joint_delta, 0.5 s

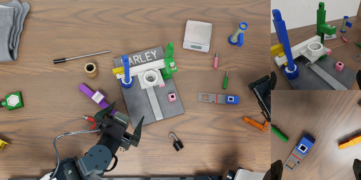R joints -26 85 57 -52 -7 38, 266 -358 110, 22 3 -98, -87 -45 -21, 81. L joints -62 38 9 17 -32 -8, 206 60 190, 86 -47 -19, -48 -88 1, 90. Camera 22 38 925, 33 0 -95, 0 -100 0

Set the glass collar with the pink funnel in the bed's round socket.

R404426427565613400500 L500500499500500500501
